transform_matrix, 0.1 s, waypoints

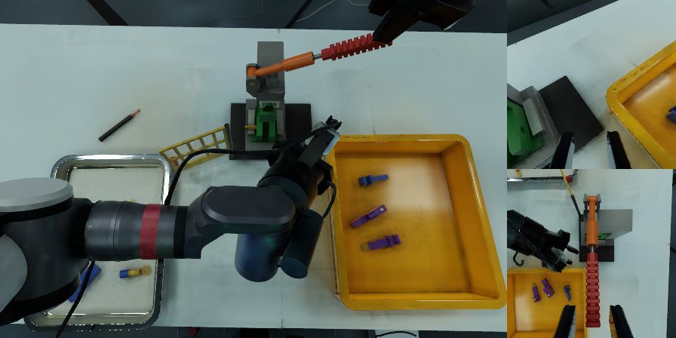R 402 -136 356, -1 30 -95, 100 1 0, 31. L 330 -96 93, 69 -40 -60, -54 -84 -8, 31. Camera 139 14 612, 29 0 -96, 1 -100 1
right matrix: -0.005 1.000 -0.005 0.402 0.954 0.007 0.299 -0.136 0.299 -0.004 -0.954 0.356; gripper: 0.031
left matrix: 0.470 -0.544 0.695 0.330 -0.382 -0.835 -0.396 -0.096 0.796 -0.079 -0.600 0.093; gripper: 0.031

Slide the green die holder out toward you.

right matrix: -0.004 1.000 -0.002 0.402 0.954 0.005 0.299 -0.136 0.299 -0.001 -0.954 0.355; gripper: 0.032
left matrix: 0.501 -0.331 0.799 0.342 -0.252 -0.940 -0.230 -0.060 0.828 -0.086 -0.555 0.073; gripper: 0.033
